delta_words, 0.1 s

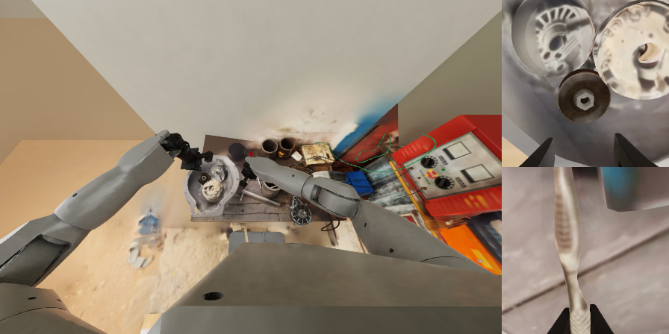R 2 891 354, 0 100 1, -87 0 49, 12. L -252 628 305, 17 99 0, 0 0 -100, 35. Base. Camera 908, 0 90 44, 100 0 0

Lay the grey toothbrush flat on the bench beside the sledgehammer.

R left 1 away 2 tipaway 0 close 5 L close 1 B500500500
